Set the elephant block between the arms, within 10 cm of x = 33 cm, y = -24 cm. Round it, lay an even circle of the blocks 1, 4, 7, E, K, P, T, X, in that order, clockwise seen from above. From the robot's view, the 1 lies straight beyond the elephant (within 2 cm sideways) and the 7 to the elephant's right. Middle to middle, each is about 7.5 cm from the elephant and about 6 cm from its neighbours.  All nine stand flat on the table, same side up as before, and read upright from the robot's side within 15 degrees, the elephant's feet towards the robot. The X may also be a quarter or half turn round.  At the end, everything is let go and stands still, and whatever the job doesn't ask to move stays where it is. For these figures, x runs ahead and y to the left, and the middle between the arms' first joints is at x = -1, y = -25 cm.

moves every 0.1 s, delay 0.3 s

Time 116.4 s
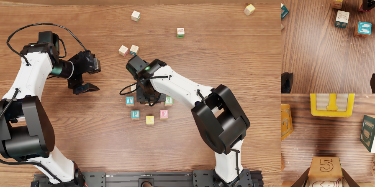C571 R509719319499600499600501501030 L461695333562577511520498402084

R501507498
R501507498
R501506498499500499514
R500503499499500499514
R500501499500500499510
hold
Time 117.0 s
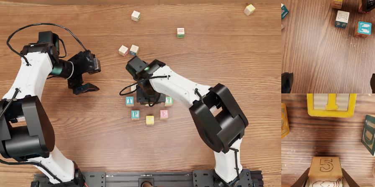C571 R509720318500600498600500501031 L461695333562577511520498402084

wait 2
R496486504502499502500
R493472508504500504500
R490458511506500505500
R487446514508500507500
R498442514509500507520
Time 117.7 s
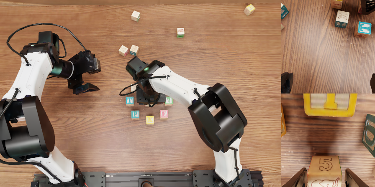C571 R510721318501600497600499501042 L461695333562577511520498402084

R509444512508499507520
R523454511507500505531
R531461512506499504522
R537469508505499503511
R541477503504498502500
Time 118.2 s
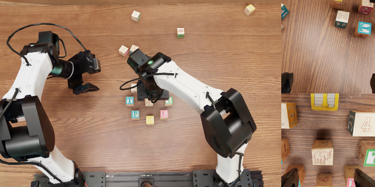C571 R513706319499600499600501500073 L461695333562577511520498402084

R542481501503497501500
R542482501503497501500
R543484500502497501500
R543486499502496500500
R543489498501496500500
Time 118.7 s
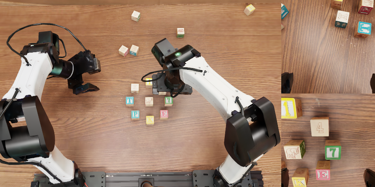C571 R529700322498600502600502499084 L461695333562577511520498402084

R542491496500496500500
R540492496500496500500
R534491496500496500500
R527491496501496501500
R517491497502496501500
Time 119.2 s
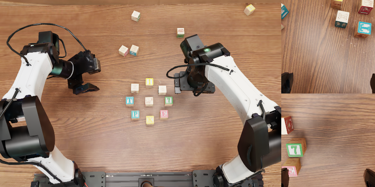C571 R546699321500600499600500498084 L461695333562577511520498402084

R514491497502496501500
R513491497502497501500
R515492497
R513492498
R511492498
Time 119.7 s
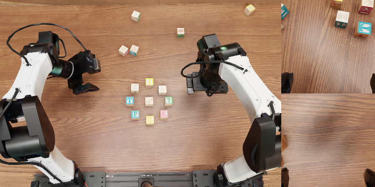C571 R556698321501600497600499500084 L461695333562577511520498402084

R510491498502498501500
R510491497
R510491498
R507491498
R504492498
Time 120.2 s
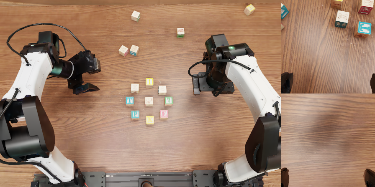C571 R560699320501600496600499501084 L461695333562577511520498402084

R502492498
R502492498
R502492498
R502492498
R501493499
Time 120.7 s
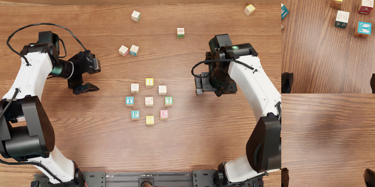C571 R562698320501600496600499501084 L461695333562577511520498402084

R500496499
hold
hold
hold
hold
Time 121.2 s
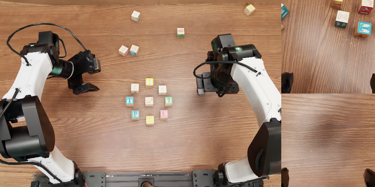C571 R562696320500600499600500502084 L461695333562577511520498402084

hold
hold
hold
hold
hold
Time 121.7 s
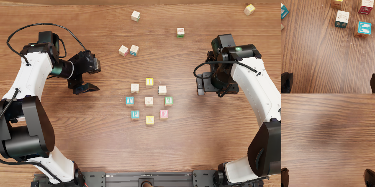C571 R562696320500600499600500502084 L461695333562577511520498402084

hold
hold
hold
hold
hold
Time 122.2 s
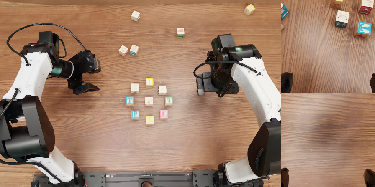C571 R562696320500600499600500502084 L461695333562577511520498402084

done
